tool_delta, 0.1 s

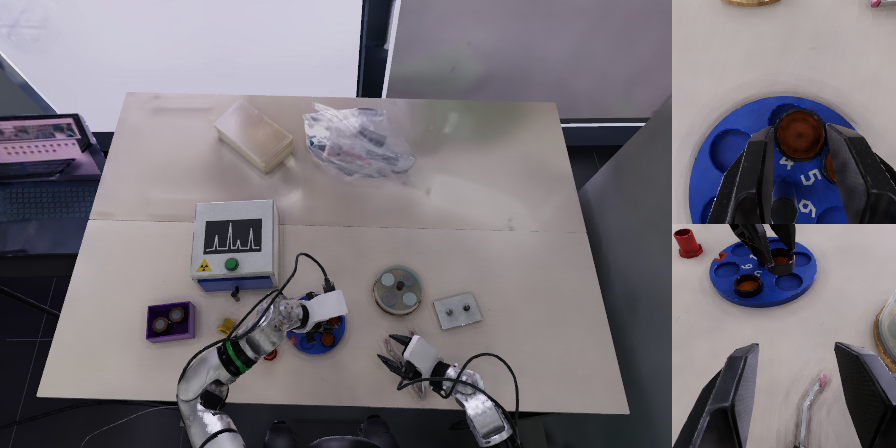R 109 923 168, -76 42 50, 56 2 83, 42. L -5 937 229, 57 81 15, 27 -1 -96, 29. Camera 985, 0 90 43, 100 0 0

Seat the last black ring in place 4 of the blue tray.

R500500500500500500501 L500496504501496501471
